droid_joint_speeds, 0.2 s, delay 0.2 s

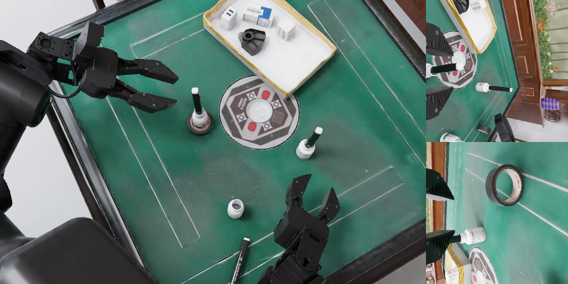R joints -25 -57 47 -135 89 -25 67, 451 -112 111, 78 17 -60, -16 98 7, 46. L joints 14 24 29 -141 5 52 -71, 388 234 181, 57 -68 -47, -77 -64 0, 46. Camera 166 -80 968, 24 21 -95, 67 -74 0

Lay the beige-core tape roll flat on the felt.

[-0.22, -0.13, 0.07, -0.03, -0.70, -0.07, 0.40, 0.57, 0.00, 0.00, 0.00, 0.00, 0.00, 0.00, 0.00, 0.58]
